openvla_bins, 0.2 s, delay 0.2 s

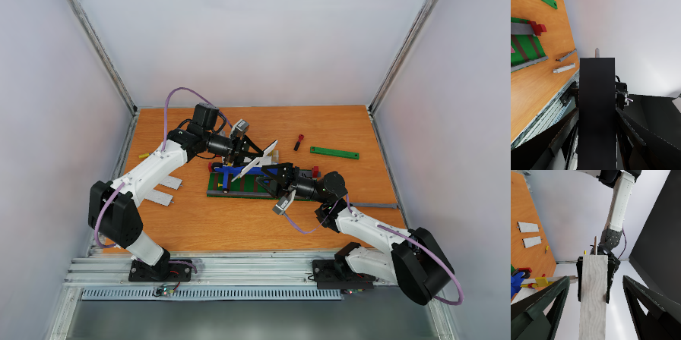R 22 15 746, -96 -29 -6, 18 -42 -89, 72. L 3 -37 773, 95 30 10, 22 -42 -88, 45. Camera 944, 0 -52 -85

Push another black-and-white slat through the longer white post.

128 128 128 128 128 128 199 128 128 128 127 128 128 96
